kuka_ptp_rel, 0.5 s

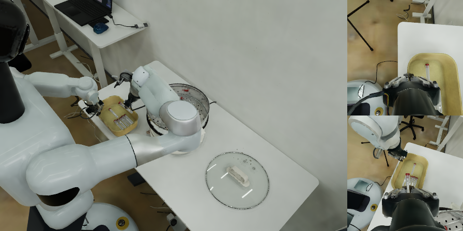R joints 26 75 -74 86 47 -33 -41, 415 172 199, -10 49 -87, 95 30 5, 10. L joints 54 -32 6 -115 -127 -43 -83, 336 350 47, 15 25 -96, 99 -2 15, 4. Camera 6 -626 1153, 43 49 -76, 75 -67 0

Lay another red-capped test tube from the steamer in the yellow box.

R: PTP_REL {A1 -14.55, A2 9.95, A3 -1.78, A4 -13.23, A5 8.57, A6 -3.50, A7 12.92}
R: GRIP(0.0)
L: GRIP(0.0)
